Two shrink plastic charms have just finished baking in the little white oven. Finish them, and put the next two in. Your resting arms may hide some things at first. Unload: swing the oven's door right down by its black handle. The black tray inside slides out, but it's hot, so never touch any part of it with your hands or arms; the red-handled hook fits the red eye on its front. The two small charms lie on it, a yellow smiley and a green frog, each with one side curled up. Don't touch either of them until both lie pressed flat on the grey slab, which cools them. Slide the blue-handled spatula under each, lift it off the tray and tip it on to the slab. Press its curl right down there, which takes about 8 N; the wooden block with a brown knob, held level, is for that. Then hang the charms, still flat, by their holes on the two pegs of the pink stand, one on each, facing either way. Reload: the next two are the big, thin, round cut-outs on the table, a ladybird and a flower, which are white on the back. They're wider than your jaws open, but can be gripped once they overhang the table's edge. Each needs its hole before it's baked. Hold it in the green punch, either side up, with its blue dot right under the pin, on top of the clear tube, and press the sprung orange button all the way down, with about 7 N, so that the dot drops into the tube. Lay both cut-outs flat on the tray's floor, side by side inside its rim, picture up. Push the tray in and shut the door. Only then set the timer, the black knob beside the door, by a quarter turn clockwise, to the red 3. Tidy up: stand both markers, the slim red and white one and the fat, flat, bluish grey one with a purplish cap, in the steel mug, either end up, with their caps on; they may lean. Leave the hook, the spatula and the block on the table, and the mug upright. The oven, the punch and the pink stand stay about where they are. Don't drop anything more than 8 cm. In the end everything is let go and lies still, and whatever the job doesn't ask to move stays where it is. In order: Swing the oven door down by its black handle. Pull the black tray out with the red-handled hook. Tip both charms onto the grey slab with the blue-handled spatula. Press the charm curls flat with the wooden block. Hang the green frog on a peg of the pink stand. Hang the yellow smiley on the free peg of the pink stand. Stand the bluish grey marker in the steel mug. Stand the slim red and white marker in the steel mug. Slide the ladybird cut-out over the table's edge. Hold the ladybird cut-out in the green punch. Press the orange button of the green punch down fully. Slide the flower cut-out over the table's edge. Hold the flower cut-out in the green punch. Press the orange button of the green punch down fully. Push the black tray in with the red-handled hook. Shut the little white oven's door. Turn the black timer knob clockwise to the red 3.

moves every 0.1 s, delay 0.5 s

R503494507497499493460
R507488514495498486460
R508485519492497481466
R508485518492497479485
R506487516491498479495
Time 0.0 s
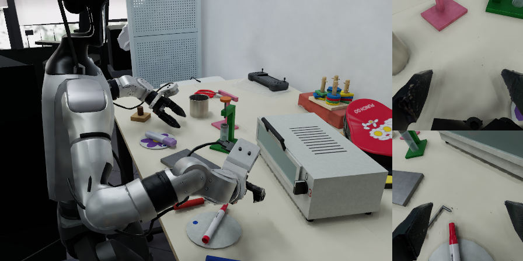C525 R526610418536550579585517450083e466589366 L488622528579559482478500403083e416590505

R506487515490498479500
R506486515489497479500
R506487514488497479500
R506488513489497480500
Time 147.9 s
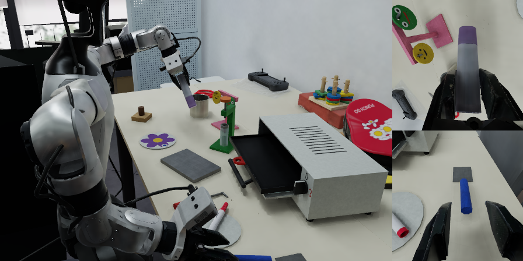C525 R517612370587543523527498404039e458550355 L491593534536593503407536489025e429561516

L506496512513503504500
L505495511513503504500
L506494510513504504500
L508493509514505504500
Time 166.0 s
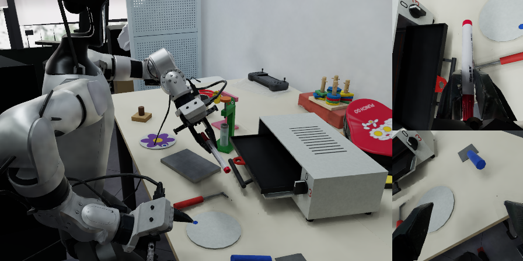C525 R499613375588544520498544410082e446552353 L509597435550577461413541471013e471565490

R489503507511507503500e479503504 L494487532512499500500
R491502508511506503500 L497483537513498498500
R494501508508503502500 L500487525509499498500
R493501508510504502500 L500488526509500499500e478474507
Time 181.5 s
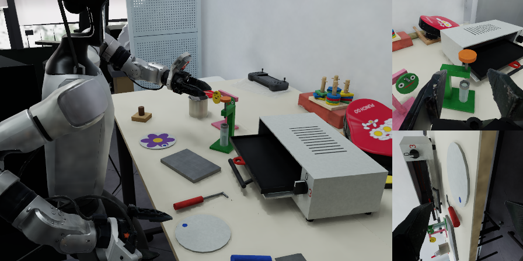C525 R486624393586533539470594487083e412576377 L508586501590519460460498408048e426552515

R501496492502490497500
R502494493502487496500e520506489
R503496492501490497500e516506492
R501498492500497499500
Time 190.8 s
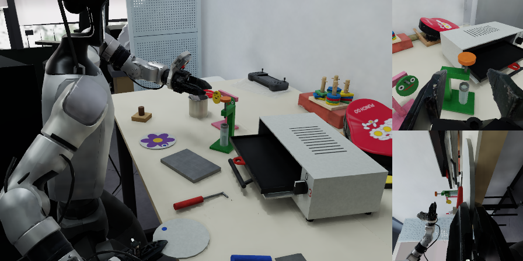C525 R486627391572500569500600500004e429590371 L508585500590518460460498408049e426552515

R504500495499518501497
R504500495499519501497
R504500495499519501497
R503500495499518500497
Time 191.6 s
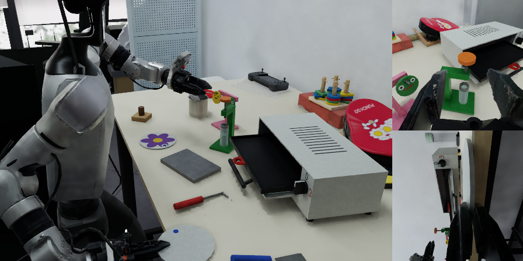C525 R488627389596500529500600501004e417591388 L508585500590518460460498408049e426552515

R501500501500500501540
R501500501500500501540
R500500501500500500540
R500500501501500500526
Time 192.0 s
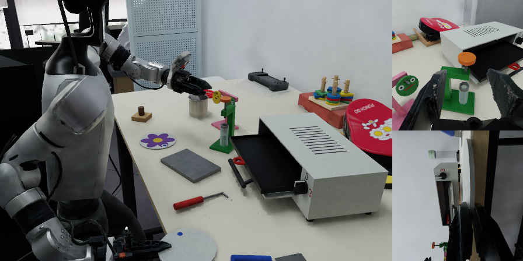C525 R489627387599500517500600500004e416591394 L508585500590518460460498408049e426552515

R500500501500500500513
hold
hold
hold
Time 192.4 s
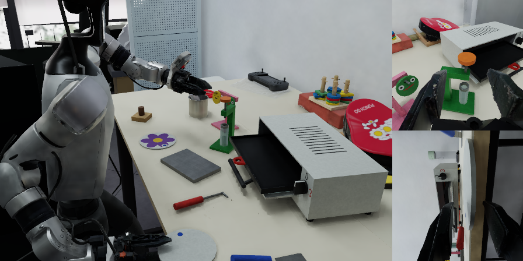C525 R489627387599501516499600499041e415591394 L508585500590518460460498408049e426552515

hold
R500498498499492502523
R501495496498485505523
R501492494498481506512
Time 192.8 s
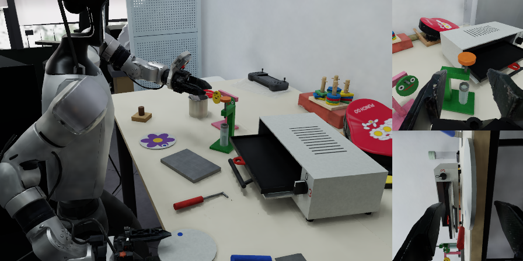C525 R489626388599501516500600499060e416591394 L508585500590518460460498408049e426552515

R501491493498482506500
R501491493498482506500
R501492492498482506500
R500493490498482506500
R501493490498482506500
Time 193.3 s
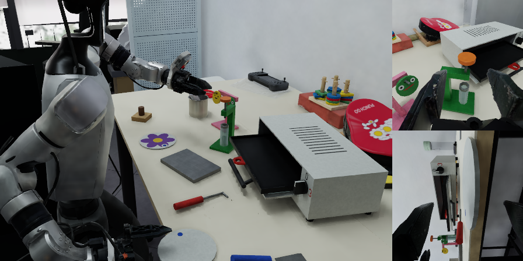C525 R489626387596505528496600496081e416590388 L508585500590518460460498408049e426552515

R502491490498482505500
R502491490498482505500
R502494492499490503500
R502497495500497502500
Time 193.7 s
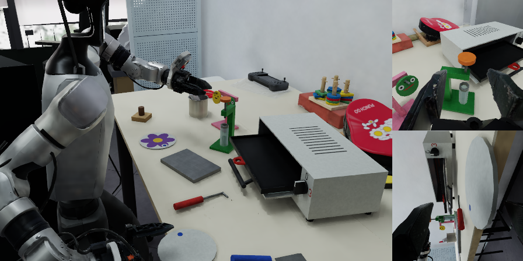C525 R489623385585514551490599491082e420586376 L508585500590518460460498408049e426552515

R502498497
R503498496
R504497496
R504498496
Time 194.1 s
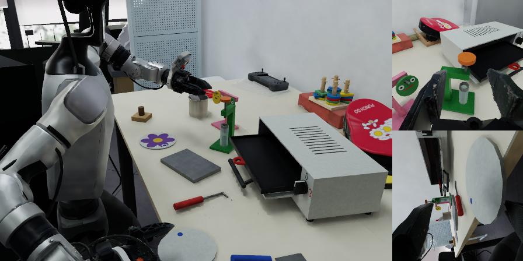C525 R489621383570521569486598484082e427582365 L508585500590518460460498408049e426552515

R503497497
R502499498
R501499499
hold
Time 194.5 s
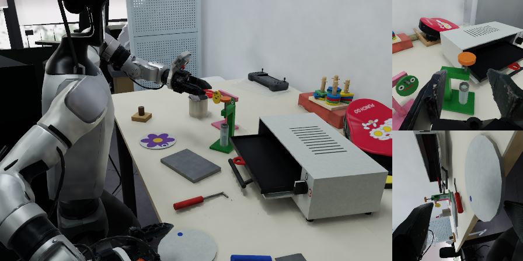C525 R489621383568522570484597485082e428581364 L508585500590518460460498408049e426552515

hold
hold
R500505500503499496484
R501510501506499494484
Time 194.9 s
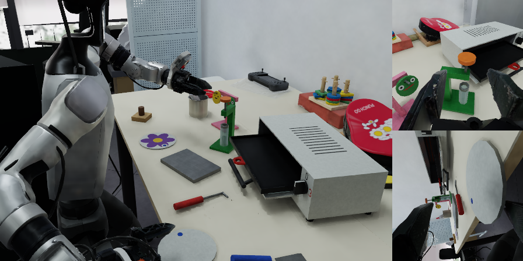C525 R489620382569522569485598485082e428582364 L508585500590518460460498408049e426552515

R499514501506499494491
R496511501504499497500
R496510501503499498500
R497509502504499497500
R498510502504498496500
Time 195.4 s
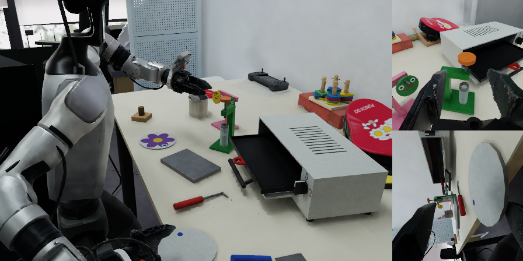C525 R490620382569517570488599487071e429582364 L508585500590518460460498408049e426552515

R497511502504498496500
R496511502504498497500
R496508502502499499464
R495505502500499501464
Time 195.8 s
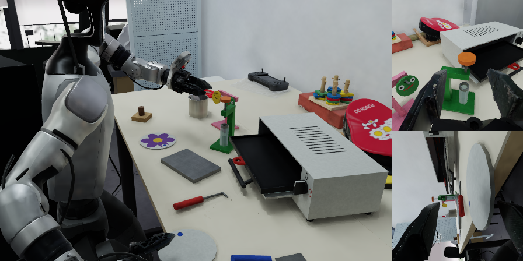C525 R491623382570509571494600493067e433586365 L508585500590518460460498408049e426552515

R496502502500499500478
R497502502500499500495
R497502502
R497503503
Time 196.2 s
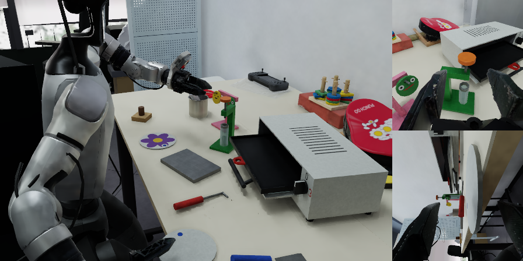C525 R491625382570501572500600499067e437589366 L508585500590518460460498408049e426552515

R498502502
hold
hold
R500500500500500500470
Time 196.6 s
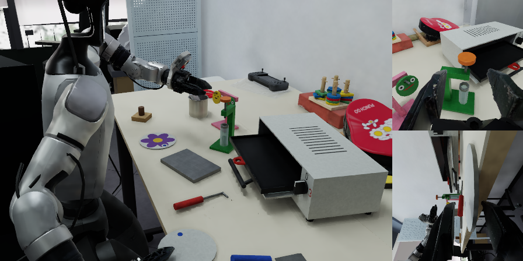C525 R490626382570501572501600499031e438590366 L508585500590518460460498408049e426552515

R500500501500500500470
R500500500500500500484
R501500500
hold
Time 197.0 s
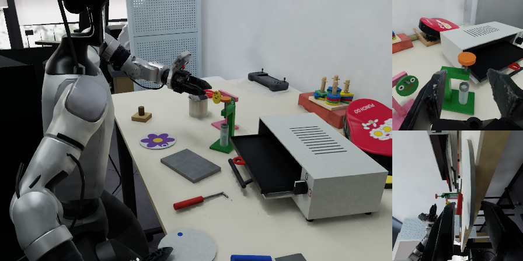C525 R490627383569501572500600499031e438590366 L508585500590518460460498408049e426552515

hold
hold
hold
hold
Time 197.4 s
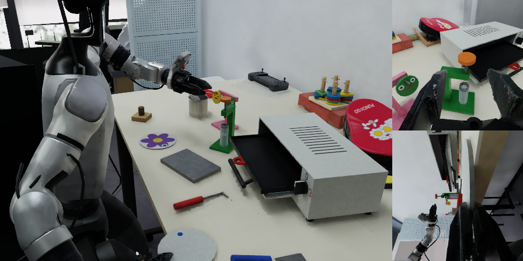C525 R490627383569501572500600499004e437589366 L508585500590518460460498408049e426552515

hold
R500485504496499496497
R501471508491498491497
R504461515488497485497
R508459520487497481497
R508462522486497479497
R507465522485497479497
R506470521486497481497
R505475520486497482497
R504478521486497482497
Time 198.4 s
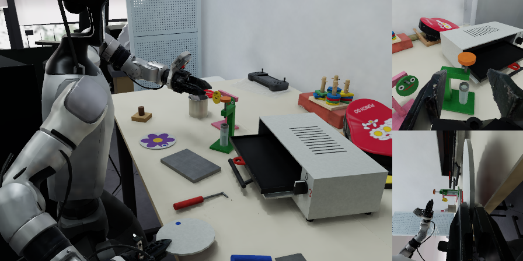C525 R489619386567503574509599488004e430586366 L508585500590518460460498408049e426552515

R504478523485497481497
R504479524485497480497
R504480524484497479497
R503483523485498480497
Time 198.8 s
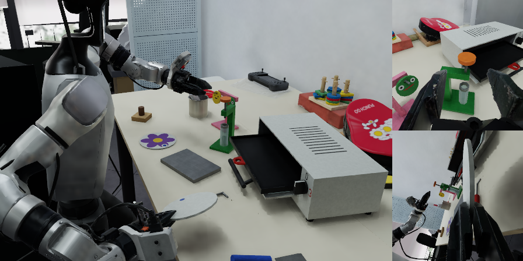C525 R491609393565501576529592474004e424583369 L508585500590518460460498408049e426552515

R502484523486498481497
R503485524487497481497
R503486525486497480497
R503487526486497479497
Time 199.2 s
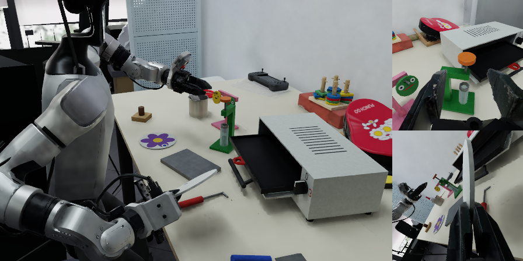C525 R493602402562501579551576459004e421584372 L508585500590518460460498408049e426552515

R503487526486497479497
R503488525487497480497
R503489525488497480497
R503490525488497480497
